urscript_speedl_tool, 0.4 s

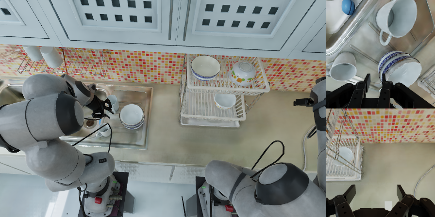R 675 715 470, 3 88 48, 100 0 -6, 88. L -297 983 554, 48 88 -3, 68 -35 64, 29. Camera 1109, 2 85 52, 100 -2 0

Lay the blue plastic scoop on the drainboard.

speedl(in_tool([0.000, 0.000, 0.000, 0.00, 0.00, 0.00]), a=5) # right
rq_move(1) # right
speedl(in_tool([0.219, -0.134, 0.041, -0.12, 0.20, 0.38]), a=5) # left
rq_move(134) # left
